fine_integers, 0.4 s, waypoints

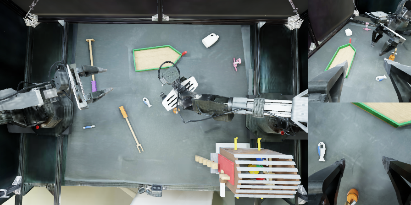R 108 -43 78, 35 38 -86, 65 -75 -7, 62. L 114 176 220, 31 -93 -21, -93 -34 12, 62. Camera -6 -1 870, 7 2 -100, 2 -100 -2
10824,-4279,7769,-26410,-9550,-6916,6180,11401,17589,22010,16666,-10532,12324,6180

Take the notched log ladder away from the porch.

9771,-2635,8988,-25275,-10618,-6711,3996,11401,17589,22010,16666,-10532,12324,6180
